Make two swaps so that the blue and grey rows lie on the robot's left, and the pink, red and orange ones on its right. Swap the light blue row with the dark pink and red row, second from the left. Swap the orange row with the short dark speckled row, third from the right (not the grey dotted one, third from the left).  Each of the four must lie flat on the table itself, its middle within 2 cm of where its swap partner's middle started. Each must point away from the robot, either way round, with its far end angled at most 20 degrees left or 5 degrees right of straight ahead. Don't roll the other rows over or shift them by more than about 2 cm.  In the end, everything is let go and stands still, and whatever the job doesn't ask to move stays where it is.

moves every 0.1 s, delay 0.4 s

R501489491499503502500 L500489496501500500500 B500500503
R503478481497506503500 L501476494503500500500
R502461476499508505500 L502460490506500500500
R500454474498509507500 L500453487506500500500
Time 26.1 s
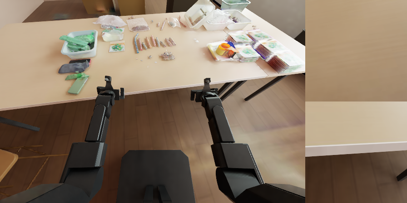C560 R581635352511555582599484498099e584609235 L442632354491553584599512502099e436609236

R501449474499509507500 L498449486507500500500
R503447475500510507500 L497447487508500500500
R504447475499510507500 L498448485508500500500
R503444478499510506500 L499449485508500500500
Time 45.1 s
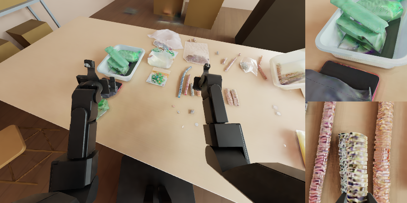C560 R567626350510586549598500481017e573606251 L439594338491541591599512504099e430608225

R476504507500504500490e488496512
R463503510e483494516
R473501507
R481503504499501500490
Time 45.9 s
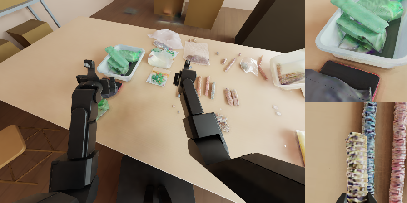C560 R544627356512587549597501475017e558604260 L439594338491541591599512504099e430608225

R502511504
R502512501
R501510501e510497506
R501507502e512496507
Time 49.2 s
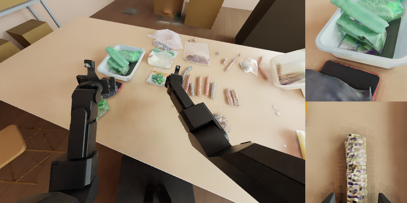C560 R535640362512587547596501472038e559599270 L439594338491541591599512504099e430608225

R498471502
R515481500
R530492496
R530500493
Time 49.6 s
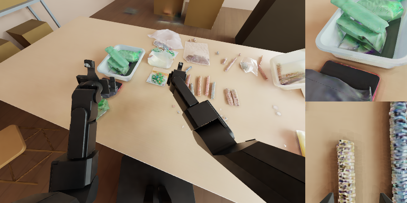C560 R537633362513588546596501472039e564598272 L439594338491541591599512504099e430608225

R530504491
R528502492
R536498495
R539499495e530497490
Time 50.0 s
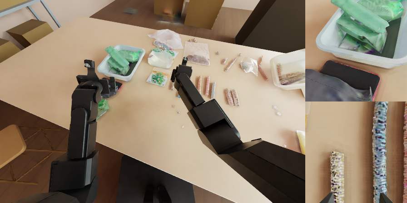C560 R544626362514586549596500472039e569597272 L439594338491541591599512504099e430608225

R537501495
R537501495
R536504494500500500496
R537505494
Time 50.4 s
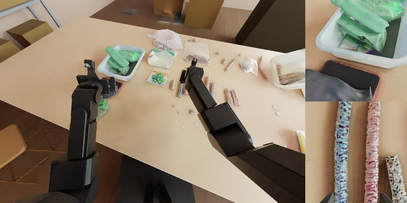C560 R556627361513587548596501472039e578597268 L439594338491541591599512504099e430608225

R538507493
R535508493
R529509493
R523511493
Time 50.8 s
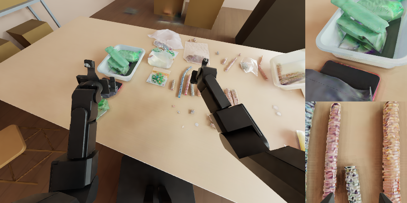C560 R571627360513587548596501473037e589595265 L439594338491541591599512504099e430608225

R514510494
R501509499
R493509503
R490509504
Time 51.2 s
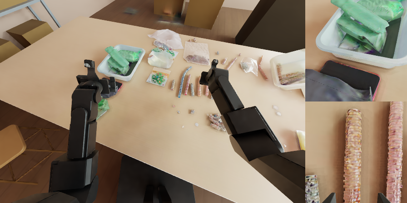C560 R583627359513586549596501473036e596593262 L439594338491541591599512504099e430608225

R486506506
R483505506
R485507505
R487509504
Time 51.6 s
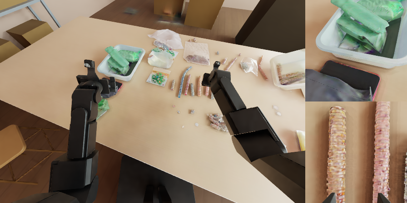C560 R587630359514587548596500471036e597593261 L439594338491541591599512504099e430608225

R487509504
R488507502
R489504501
R490503501
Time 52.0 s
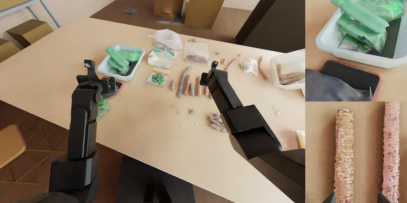C560 R585632361514587548596500471036e595593263 L439594338491541591599512504099e430608225

R490502501
R490502500
R492501500
R497501500
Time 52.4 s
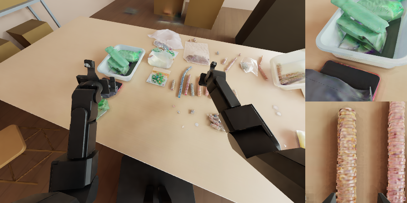C560 R584633362514587548596500471036e594593264 L439594338491541591599512504099e430608225

hold
hold
R496507501
R494514503
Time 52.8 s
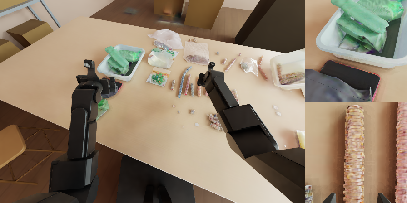C560 R582634362513587548596501472036e593594264 L439594338491541591599512504099e430608225

R495517502
R499514501
R502509502
R501506502
R500505501
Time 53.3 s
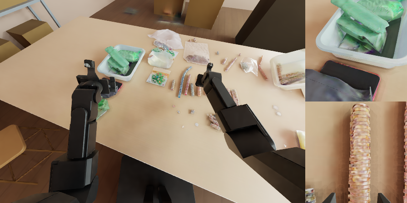C560 R580636363513586549596501472036e591594265 L439594338491541591599512504099e430608225

R499505501
R500504500
R499503500
R500501501500500501478
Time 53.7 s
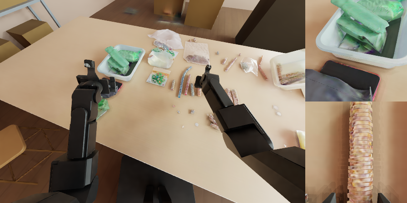C560 R581640363514587548596500472036e590594265 L439594338491541591599512504099e430608225

R499501501499500501478
R505493500499500501489
R509484500500500501492
R510476500501500501492
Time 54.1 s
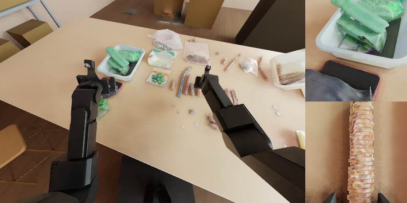C560 R581641363514587548596500472030e590594265 L439594338491541591599512504099e430608225

R513471501502501500492
R512470501
R509469502
R519477492502500499490
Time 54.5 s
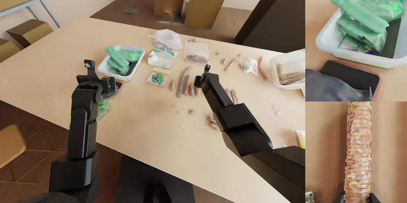C560 R579639363512588547596501473022e590594266 L439594338491541591599512504099e430608225

R530487481502499498490
R529496481
R529502478
R529496480501499500490
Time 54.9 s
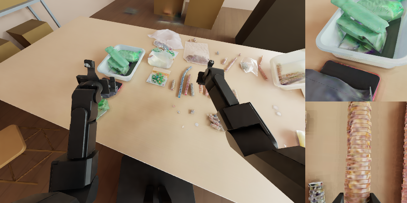C560 R580630363511588547597502474022e593593265 L439594338491541591599512504099e430608225

R534491481
R538495478500500498490
R533496478
R532496481500499499490
